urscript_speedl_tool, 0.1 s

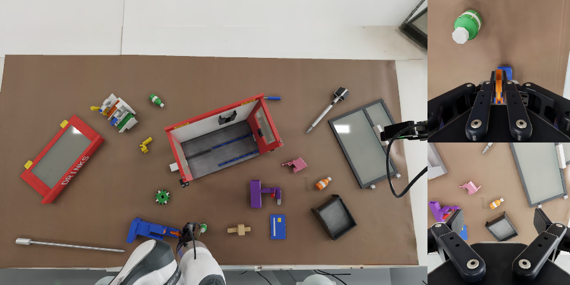R 440 525 91, -1 100 1, 100 1 0, 88. L -93 848 -200, -28 95 10, -26 2 -97, 10. Camera 890, 2 99 14, 100 -2 0

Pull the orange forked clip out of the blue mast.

speedl(in_tool([0.000, 0.000, 0.000, 0.00, 0.00, 0.00]), a=5) # right
rq_move(0) # right
speedl(in_tool([0.000, 0.000, 0.000, 0.00, 0.00, 0.00]), a=5) # left
rq_move(255) # left
